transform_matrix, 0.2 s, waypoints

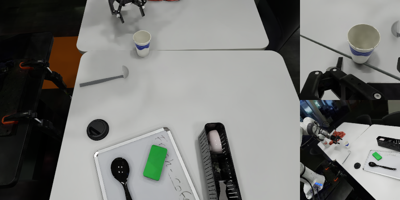R 546 304 124, 30 -72 -63, -92 -38 0, 88. Camera 585 -363 682, 1 46 -89, 100 -5 -1
matrix: 0.238 -0.924 0.299 0.546 -0.585 -0.382 -0.715 0.304 0.775 -0.005 -0.632 0.124; gripper: 0.088

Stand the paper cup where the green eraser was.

matrix: 0.244 -0.925 0.291 0.548 -0.599 -0.380 -0.705 0.304 0.763 -0.002 -0.647 0.115
